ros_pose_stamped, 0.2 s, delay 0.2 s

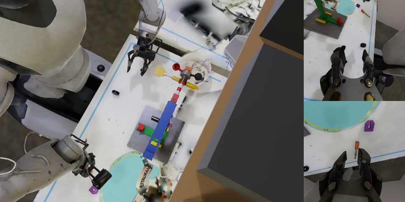R 257 -306 85, 16 -4 -99, -29 -96 -1, 32. L 241 128 107, 10 -89 -44, -94 -23 25, 48. Camera 508 -254 1199, -13 26 -96, 90 44 0
right_pose: {position: {x: 0.2572, y: -0.3059, z: 0.0849}, orientation: {x: 0.986, y: -0.145, z: 0.083, w: 0.009}}
right_gripper: {position: 0.0324}
left_pose: {position: {x: 0.2406, y: 0.1279, z: 0.1075}, orientation: {x: 0.705, y: -0.473, z: 0.341, w: 0.403}}
left_gripper: {position: 0.0482}

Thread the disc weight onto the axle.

right_pose: {position: {x: 0.2493, y: -0.3254, z: 0.0732}, orientation: {x: 0.981, y: -0.180, z: 0.074, w: 0.013}}
right_gripper: {position: 0.0316}
left_pose: {position: {x: 0.2051, y: 0.1001, z: 0.0787}, orientation: {x: 0.670, y: -0.536, z: 0.358, w: 0.369}}
left_gripper: {position: 0.0494}
